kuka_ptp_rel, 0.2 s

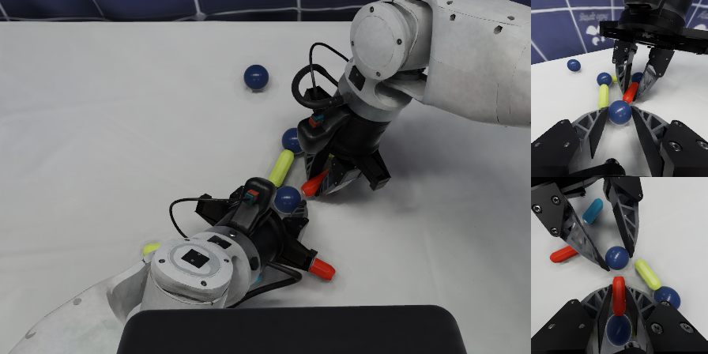R joints -11 -65 -19 -65 24 -3 61, 433 -49 23, -20 33 -92, 84 54 1, 18. L joints 84 -58 -39 -110 -39 30 27, 398 -3 30, 70 -41 -59, -50 -86 0, 34. Camera 4 3 854, 46 2 -89, 1 -100 -2

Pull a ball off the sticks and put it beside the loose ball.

R: GRIP(6.1)
L: PTP_REL {A1 0.13, A2 0.32, A3 -0.29, A4 -0.84, A5 -0.30, A6 0.48, A7 0.21}
L: GRIP(21.5)
